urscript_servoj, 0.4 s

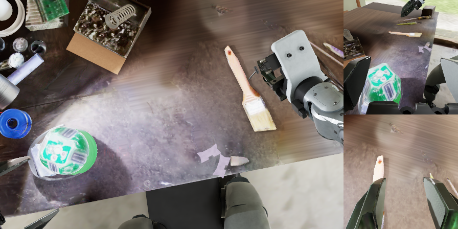R joints -42 -77 57 -11 82 14 -9, 309 -196 87, 66 25 -71, 35 -94 -1, 39. L joints 17 39 38 -17 -35 8 -90, 156 188 182, 36 -90 -23, -93 -37 1, 81. Camera 165 -24 859, 10 1 -100, -14 -99 -3
servoj([-0.7417, -1.3491, 0.9974, -0.1844, 1.4280, 0.2499, -0.1561]) # right
rq_move(132) # right
servoj([0.2997, 0.6889, 0.6673, -0.2978, -0.6172, 0.1430, -1.5779]) # left
rq_move(4) # left

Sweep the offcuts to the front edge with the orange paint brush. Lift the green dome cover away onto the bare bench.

halt
